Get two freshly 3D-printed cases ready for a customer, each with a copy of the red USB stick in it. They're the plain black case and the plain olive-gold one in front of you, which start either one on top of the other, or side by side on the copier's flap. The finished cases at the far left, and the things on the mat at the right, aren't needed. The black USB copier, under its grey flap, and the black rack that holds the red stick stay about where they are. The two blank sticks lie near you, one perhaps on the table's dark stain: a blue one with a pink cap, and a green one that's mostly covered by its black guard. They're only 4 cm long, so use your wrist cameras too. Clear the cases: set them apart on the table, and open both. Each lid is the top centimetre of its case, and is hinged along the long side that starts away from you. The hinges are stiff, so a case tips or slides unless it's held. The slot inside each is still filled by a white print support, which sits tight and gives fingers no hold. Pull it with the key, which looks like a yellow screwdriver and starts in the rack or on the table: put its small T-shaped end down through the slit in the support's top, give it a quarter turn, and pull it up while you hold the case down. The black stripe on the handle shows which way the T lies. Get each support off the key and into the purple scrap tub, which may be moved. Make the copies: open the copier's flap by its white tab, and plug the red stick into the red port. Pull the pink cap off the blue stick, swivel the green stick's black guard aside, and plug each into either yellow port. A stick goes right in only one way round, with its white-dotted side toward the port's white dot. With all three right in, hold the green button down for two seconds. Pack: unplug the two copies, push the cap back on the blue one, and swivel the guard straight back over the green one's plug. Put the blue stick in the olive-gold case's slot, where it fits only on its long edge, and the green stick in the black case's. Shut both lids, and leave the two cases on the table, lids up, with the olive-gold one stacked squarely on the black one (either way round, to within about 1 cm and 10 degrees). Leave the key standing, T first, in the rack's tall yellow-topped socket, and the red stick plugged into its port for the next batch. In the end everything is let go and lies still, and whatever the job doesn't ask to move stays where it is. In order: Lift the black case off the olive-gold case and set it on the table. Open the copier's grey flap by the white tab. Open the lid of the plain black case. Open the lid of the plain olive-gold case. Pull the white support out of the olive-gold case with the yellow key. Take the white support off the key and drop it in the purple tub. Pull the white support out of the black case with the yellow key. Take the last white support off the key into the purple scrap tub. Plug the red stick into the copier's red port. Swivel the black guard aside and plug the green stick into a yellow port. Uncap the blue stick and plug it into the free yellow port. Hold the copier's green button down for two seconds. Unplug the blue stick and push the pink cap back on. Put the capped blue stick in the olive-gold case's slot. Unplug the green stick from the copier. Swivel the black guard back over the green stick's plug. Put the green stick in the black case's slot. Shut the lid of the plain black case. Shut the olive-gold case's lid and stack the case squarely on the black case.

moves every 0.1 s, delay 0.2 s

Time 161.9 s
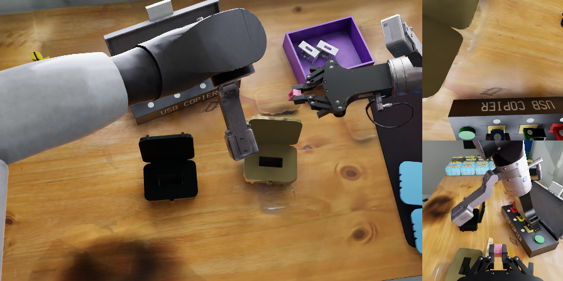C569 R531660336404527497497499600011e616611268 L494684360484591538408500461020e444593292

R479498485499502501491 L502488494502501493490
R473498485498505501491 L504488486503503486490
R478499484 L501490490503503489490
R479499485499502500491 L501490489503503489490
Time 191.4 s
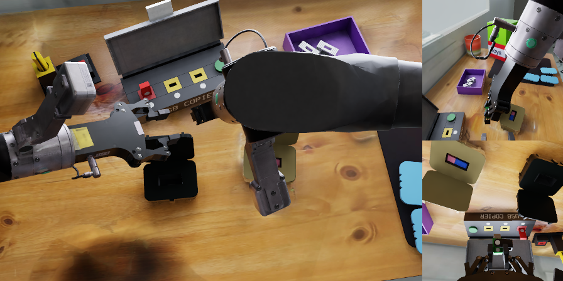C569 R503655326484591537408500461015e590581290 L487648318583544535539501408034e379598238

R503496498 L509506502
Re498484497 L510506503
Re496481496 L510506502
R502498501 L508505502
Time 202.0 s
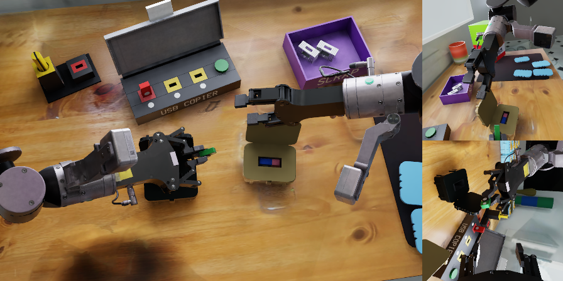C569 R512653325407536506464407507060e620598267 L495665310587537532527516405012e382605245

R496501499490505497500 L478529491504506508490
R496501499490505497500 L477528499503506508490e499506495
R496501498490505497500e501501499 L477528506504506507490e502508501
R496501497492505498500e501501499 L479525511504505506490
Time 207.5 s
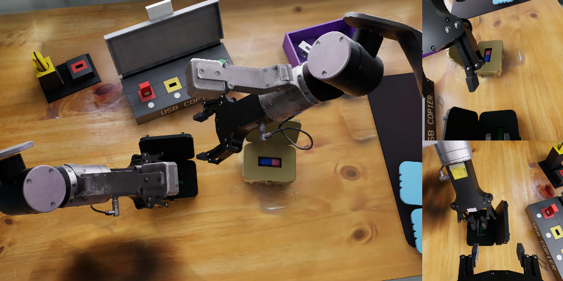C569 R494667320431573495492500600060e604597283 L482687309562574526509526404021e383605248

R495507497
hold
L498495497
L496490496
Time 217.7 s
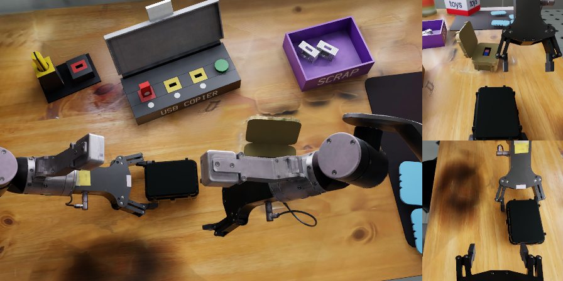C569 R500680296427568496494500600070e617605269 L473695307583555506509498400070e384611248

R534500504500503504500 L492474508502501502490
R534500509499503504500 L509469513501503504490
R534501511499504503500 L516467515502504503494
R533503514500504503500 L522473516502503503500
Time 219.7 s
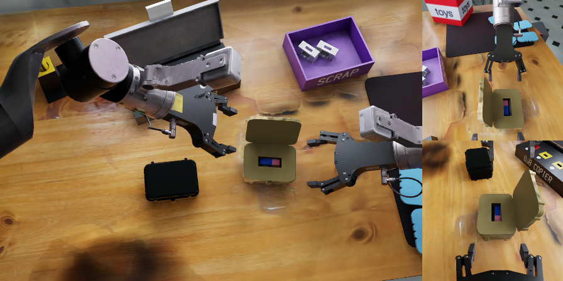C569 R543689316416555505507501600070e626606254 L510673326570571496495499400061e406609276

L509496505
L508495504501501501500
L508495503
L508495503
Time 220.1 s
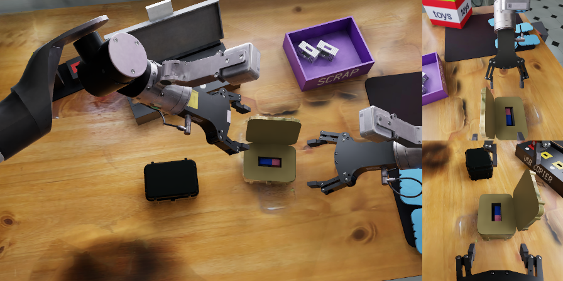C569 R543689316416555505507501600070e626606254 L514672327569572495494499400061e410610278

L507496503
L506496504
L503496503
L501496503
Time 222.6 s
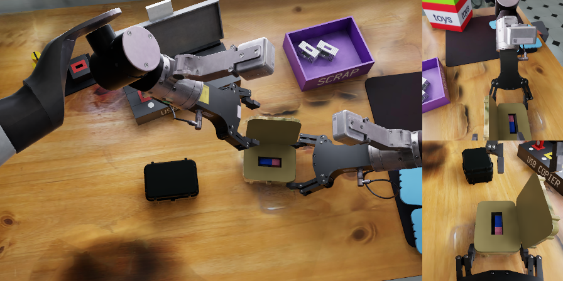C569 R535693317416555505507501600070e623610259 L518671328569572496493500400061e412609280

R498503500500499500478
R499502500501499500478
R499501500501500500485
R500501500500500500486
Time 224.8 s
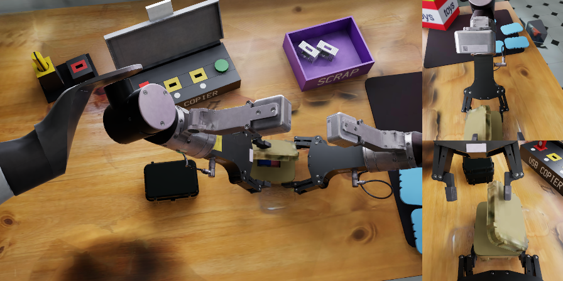C569 R533694317416554505506500600062e623611260 L522677311569572497495500400061e408616275

L499515488
L499511491
L499509494
L499510495
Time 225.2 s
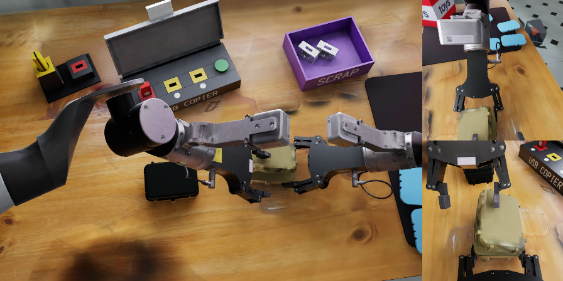C569 R533694317416554505506500600062e623611260 L522681308569572497495501400061e407618274

L499511495
L499511495
L499511496
L499511496
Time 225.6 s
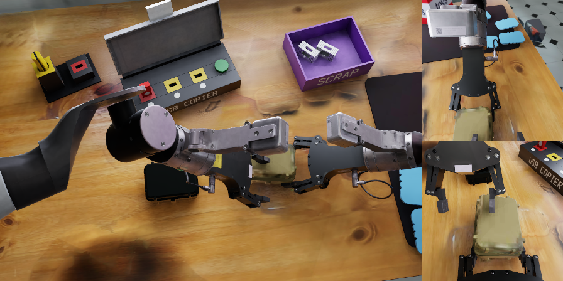C569 R533694317416554505506500600062e623611260 L522683307569572497495501400061e407619274

L499508497
L499506497
L500504498
L500504498
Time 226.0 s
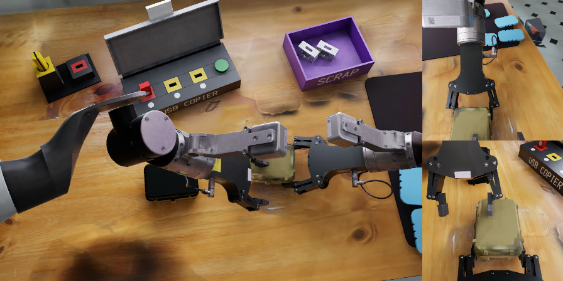C569 R533694317416554505506500600062e623611260 L522685306569572497495500400061e407619273

L499504498
L499504498
L500504498
L500504498
L499504498
L499504498
L499504498
L500504498
L500504498
L494491498
L489478498
L478477502
L470485504
L466491504
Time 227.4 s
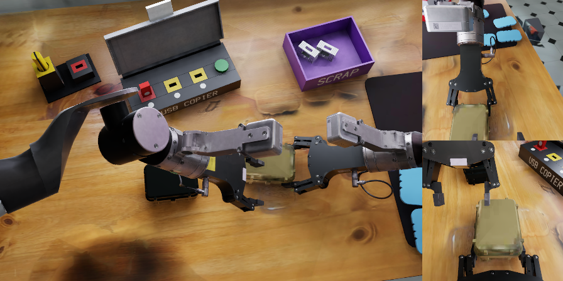C569 R533694317416554505506500600062e623611260 L517680306569573496494500400061e403616271

L467491502
L466491502e480495479
L467492503e482496479
L467492503
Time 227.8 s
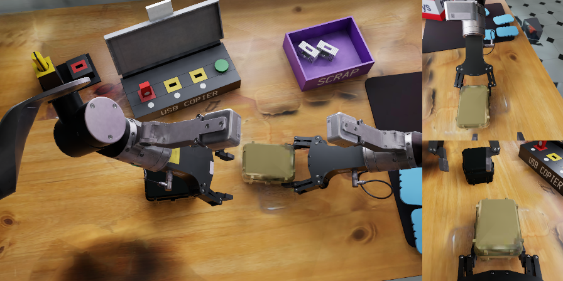C569 R533694317416554505506500600062e623611260 L503676307568573496494500400061e395612264

L466492502
L467491503
L467491503
L465491504
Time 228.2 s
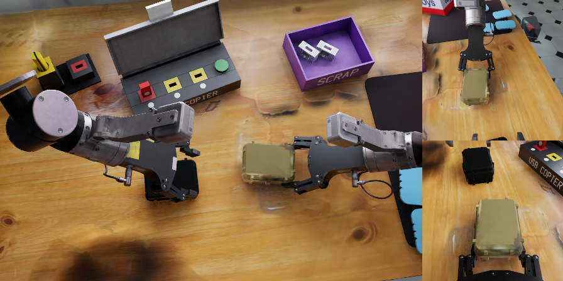C569 R533694317416554505506500600062e623611260 L489673308569573496494499400061e388609256

L466492505
L466491505
L465491504
L465492505
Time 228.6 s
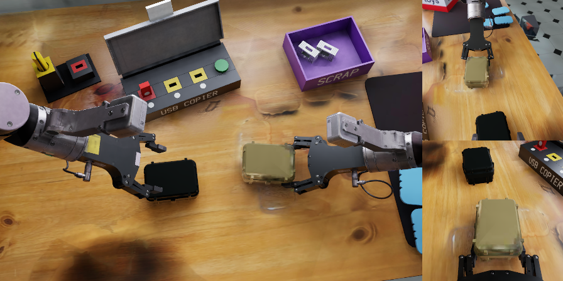C569 R533694317416554505506500600062e623611260 L476670308569572495494499400061e384605249

L465492505
L465491505
L466491505
L468492504
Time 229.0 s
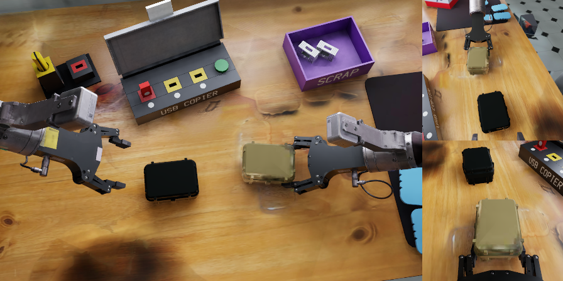C569 R533694317416554505506500600062e623611260 L462667309569572495494499400061e381603243

L472493504
L476494503
L481495503
L485496503
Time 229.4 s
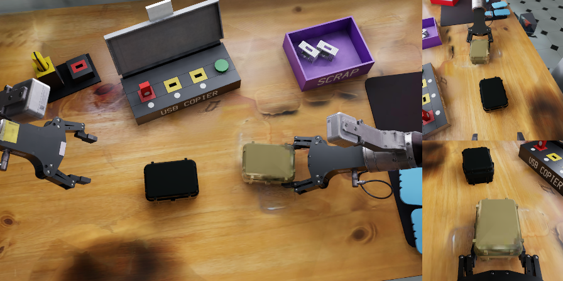C569 R533694317416554505506500600062e623611260 L450664310569572496494500400061e379601240

L491497502
L496488501
L499479500
L501483501
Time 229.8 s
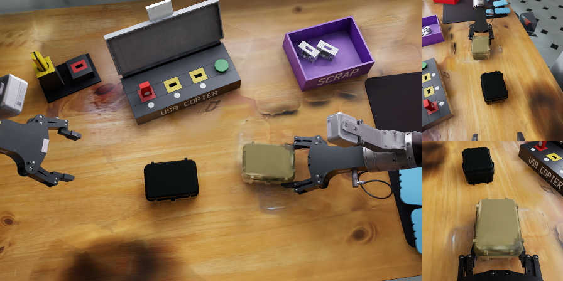C569 R533694317416554505506500600062e623611260 L446663311569573496495499400061e379600238

L501493501
hold
hold
hold
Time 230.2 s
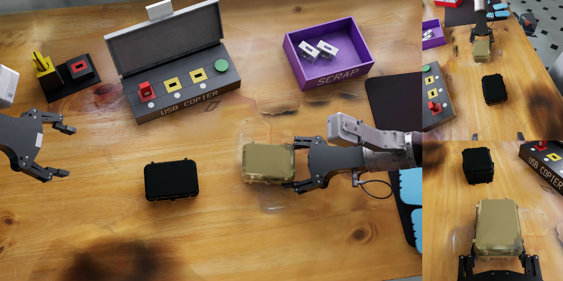C569 R533694317416554505506500600062e623610259 L446659311569573496495500400061e379599238

R501494500
R501487500
R480474498500498501490
R458463497501496502490
R453464497502494503490
R459473497502495502490
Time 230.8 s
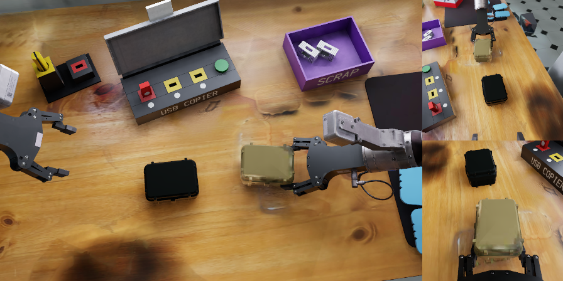C569 R527688315417556502504502600062e623609260 L446658311569573496495500400061e379599238

R463478498502496502490
R474481498502497502490
R473485499501497502490e492507508
R466487498501496502490e488511512
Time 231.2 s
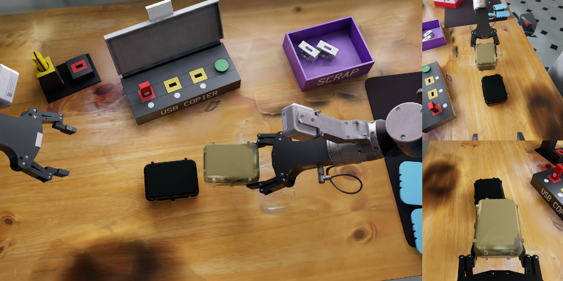C569 R514682313417555498499501600062e619610265 L446658311569573496495500400061e379599238

R459486494501495503490
R473489496501497502490
R474492497501497502490
R472495498501497502490
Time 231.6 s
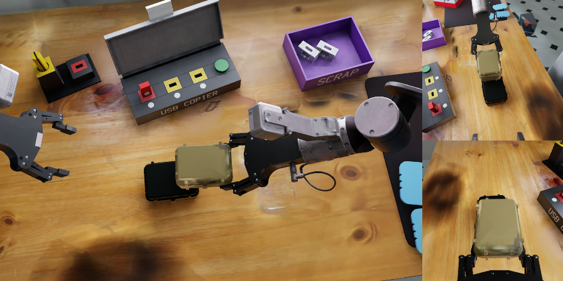C569 R503679311417555494494502600062e615613269 L446658311569573496495500400061e379599238

R471494497501496502490
R477495499501497502490
R481495500
R487495500
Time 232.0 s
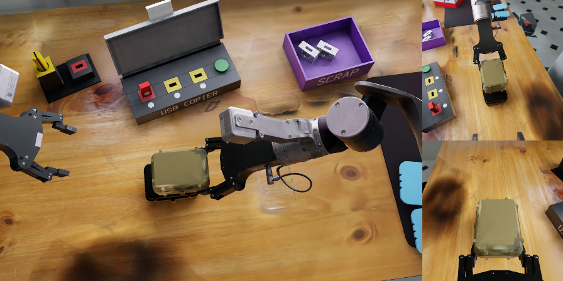C569 R493680310417554491490501600062e611615273 L446658311569573496495500400061e379599238

R493498500
R496501501
R497503501
R497502501
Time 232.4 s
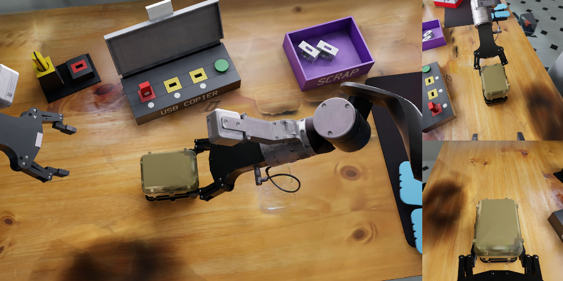C569 R491681310417554491490501599062e608616275 L446658311569573496495500400061e379599238

R497501501
R497500501
R497502501
R498501500
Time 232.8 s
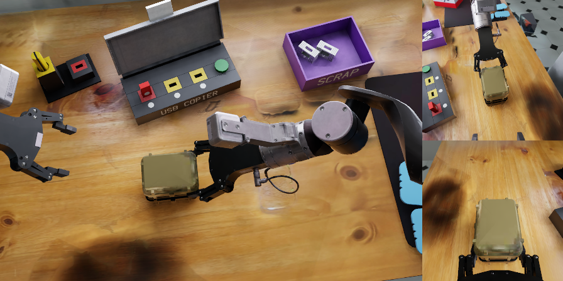C569 R490683310416554491490501599062e608617275 L446658311569573496495500400061e379599238

hold
hold
hold
R500501500500499500514
R500501500500499500510
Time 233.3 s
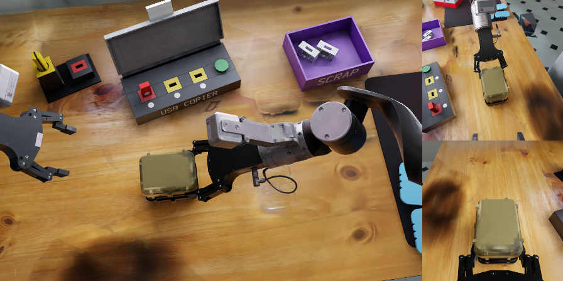C569 R490683310416553491490500599062e607617275 L446658311569573496495500400061e379599238

R499500500500500500508
R497496501
R497495500
R497495500
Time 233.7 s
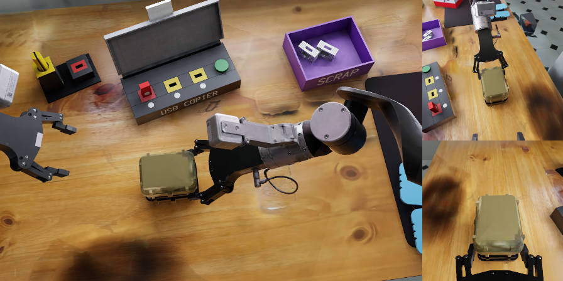C569 R490685310416554491490501599070e608617275 L446658311569573496494500400061e379599238

R498495501
R498495501
R498495501
R507489502
R517483503
R521480506
R520478506
R519474505
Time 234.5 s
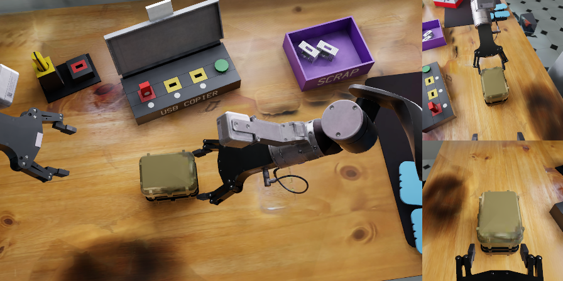C569 R497682310417555490489502599070e611615273 L446658311569573496494500400061e379599238

R518470505
R518468506
R518468506
R510478505
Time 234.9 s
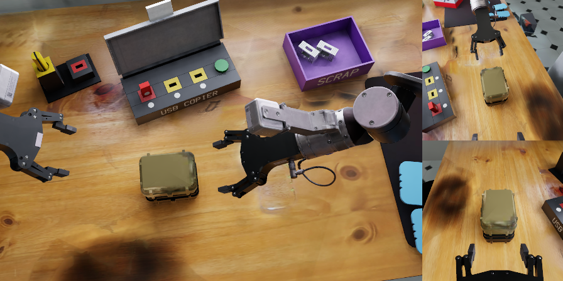C569 R505673311417554490489502599070e616610269 L446658311569573496494500400061e379599238

R502489503
R498494500
R498494501
R498494501
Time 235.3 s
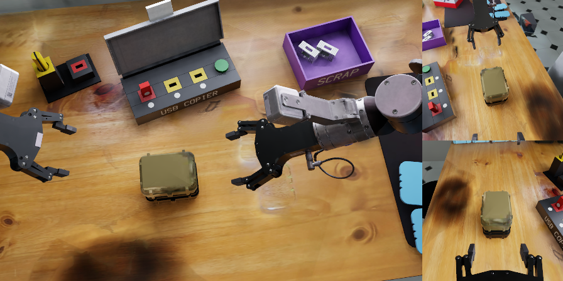C569 R508669312416554491490501599070e619607266 L446658311569573496494500400061e379599238

R498495501
R498495501
R498494501
R498494501
R498495501
R498496501
R499497500
R499497500
R499497500
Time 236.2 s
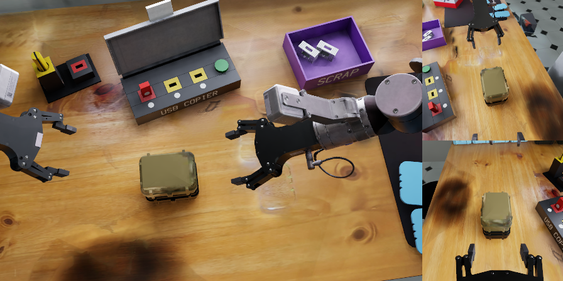C569 R508668312416554491489501599070e619607266 L446658311569573496494500400061e379599238

R499497501
R499498501
hold
hold
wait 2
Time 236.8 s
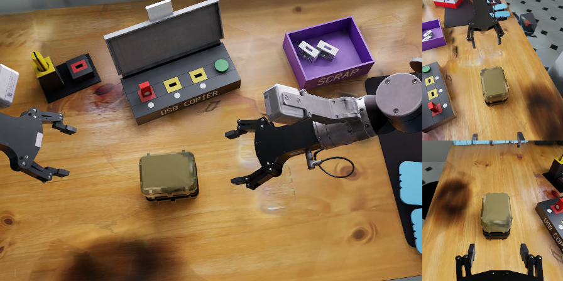C569 R508668312416554491489501599070e619607266 L446658311569573496494500400061e379599238

hold
hold
hold
hold
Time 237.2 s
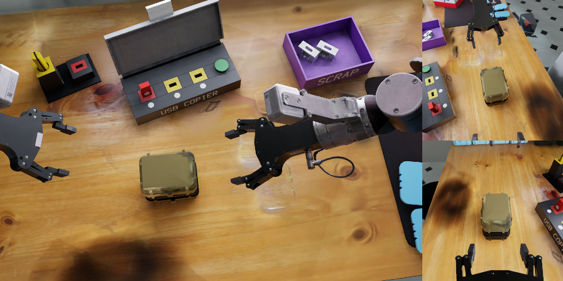C569 R508668312416554491489501599070e619607266 L446658311569573496494500400061e379599238

hold
hold
hold
hold
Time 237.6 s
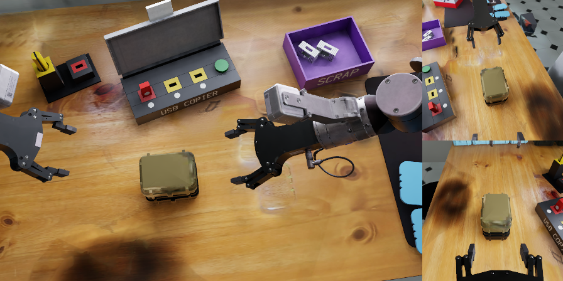C569 R508668312416553491489501599070e619607266 L446658311569573496494500400061e379599238

hold
hold
hold
hold
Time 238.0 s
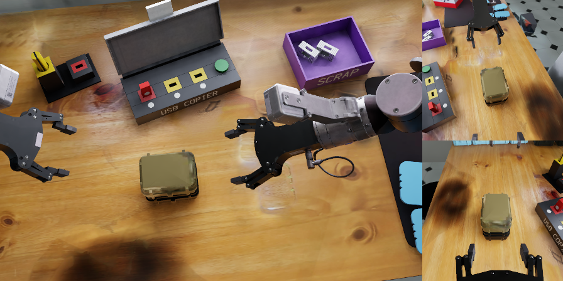C569 R508668312416553491489501599070e619607266 L446658311569573496494500400061e379599238

done
